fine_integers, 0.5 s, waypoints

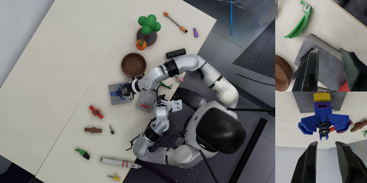R 365 71 125, 46 51 -73, -67 73 9, 25. L 193 2 67, 8 -31 -95, -60 74 -30, 25. Camera 293 65 1083, 2 -3 -100, -83 -56 0
36462,7129,12518,-8451,22856,4536,2540,19326,238,6679,9923,-29099,5063,2538

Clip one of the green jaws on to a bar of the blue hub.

36459,7127,12507,-8456,22850,4548,2498,20956,-7062,4729,3697,-32817,-1008,2535
